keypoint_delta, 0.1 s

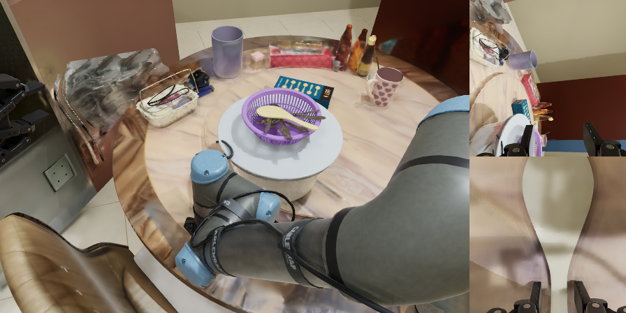R -56 838 459, 0 100 0, 98 0 -22, 34. L -320 365 457, 39 24 89, 20 -96 18, 50. Camera 854, 0 74 68, 100 0 0

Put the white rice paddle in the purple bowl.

R501503500495500501504500499 L500500500501496501499504499
